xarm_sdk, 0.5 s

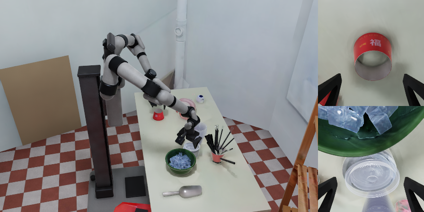R 413 -271 88, 6 2 -100, -67 75 -2, 89. L 282 129 91, 0 1 -100, -90 44 1, 83. Camera 63 -1591 1285, 11 82 -56, 99 -13 0
right.set_servo_cartesian([413.3, -271.3, 87.8, -178.8, 3.4, -138.2])
right.set_gripper_position(838)
left.set_servo_cartesian([281.5, 128.9, 91.3, 179.6, 0.2, -116.2])
left.set_gripper_position(783)

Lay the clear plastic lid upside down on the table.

right.set_servo_cartesian([410.9, -268.1, 78.0, -177.1, 1.4, -144.9])
right.set_gripper_position(850)
left.set_servo_cartesian([281.8, 129.1, 91.1, 179.7, 0.2, -116.2])
left.set_gripper_position(793)
